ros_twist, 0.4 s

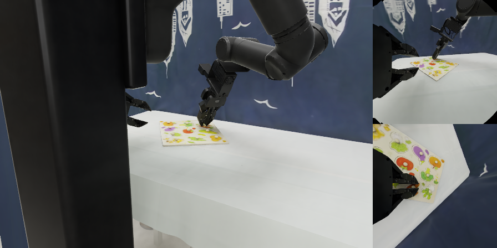R 417 44 26, 29 46 -84, 84 -54 -1, 15. L 161 129 94, 90 -17 -39, -38 7 -92, 39. Camera -516 -463 321, 81 52 -28, 54 -84 1

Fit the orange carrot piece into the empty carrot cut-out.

right_twist: {linear: {x: -0.007, y: 0.010, z: 0.003}, angular: {x: 0.00, y: -0.01, z: 0.00}}
right_gripper: {position: 0.024}
left_twist: {linear: {x: 0.000, y: 0.000, z: 0.000}, angular: {x: 0.00, y: 0.00, z: 0.00}}
left_gripper: {position: 0.040}
